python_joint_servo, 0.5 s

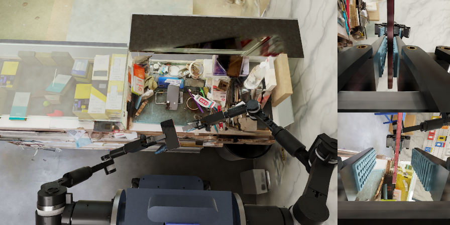R joints -31 55 -58 151 72 152, 388 -59 145, -27 89 -37, -18 33 93, 48. L joints 66 62 -51 -23 -78 -104, 353 60 108, 28 -91 30, -9 29 95, 8. Camera 79 39 1330, 32 0 -95, 3 -100 1
right.servo_j([-0.538, 0.965, -1.021, 2.641, 1.249, 2.656])
right.gripper.move(0.048)
left.servo_j([1.153, 1.085, -0.882, -0.405, -1.365, -1.821])
left.gripper.move(0.008)

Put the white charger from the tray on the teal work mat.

right.servo_j([-0.281, 1.017, -0.892, 2.314, 1.483, 2.457])
right.gripper.move(0.049)
left.servo_j([1.430, 0.695, -1.364, -0.744, -1.322, -1.411])
left.gripper.move(0.000)
